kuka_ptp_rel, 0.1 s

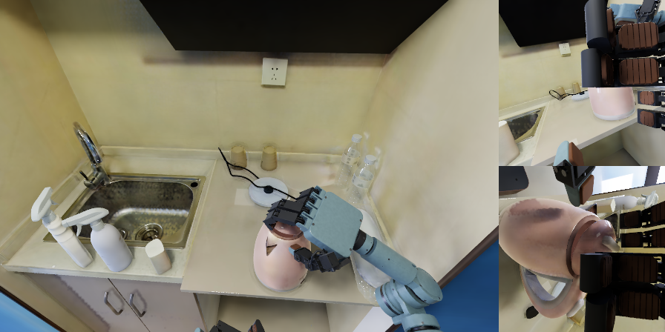R joints 109 -95 -86 -73 109 68 -113, 379 -82 224, 29 37 -88, -71 -54 -46, 55, tips -74 -69 111, -85 -134 118, -63 -149 116, -14 -81 61, 6 -92 53. L joints -56 -83 -70 122 -67 -60 -10, 225 60 111, 97 15 -17, 17 -98 8, 93, tips -76 62 115, -96 168 113, -72 181 110, -12 82 60, 8 92 53. Torso joints 191. Base. Camera 57 1 686, 78 0 -63, 0 -100 0

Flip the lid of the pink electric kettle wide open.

R: PTP_REL {A1 1.20, A2 -0.21, A3 0.00, A4 1.17, A5 -0.21, A6 -0.20, A7 -0.02}
R: GRIP(55.0)
L: GRIP(96.4)
